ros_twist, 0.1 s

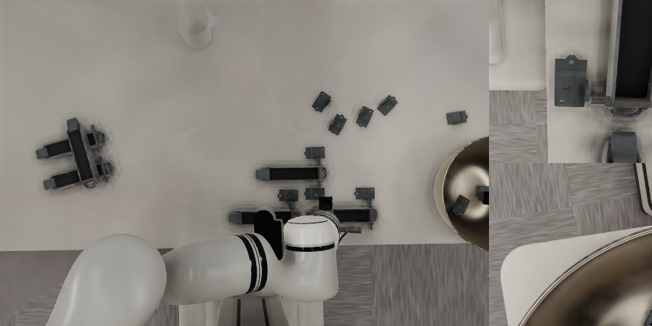R 237 -487 26, 4 -9 -100, 11 99 -8, 18. L 202 -154 23, 0 -31 -95, 100 1 0, 30. Camera 295 20 720, 3 0 -100, -2 -100 0

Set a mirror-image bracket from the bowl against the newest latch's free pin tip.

right_twist: {linear: {x: 0.000, y: 0.000, z: 0.000}, angular: {x: 0.00, y: 0.00, z: 0.00}}
right_gripper: {position: 0.007}
left_twist: {linear: {x: 0.000, y: 0.000, z: 0.000}, angular: {x: 0.00, y: 0.00, z: 0.00}}
left_gripper: {position: 0.000}
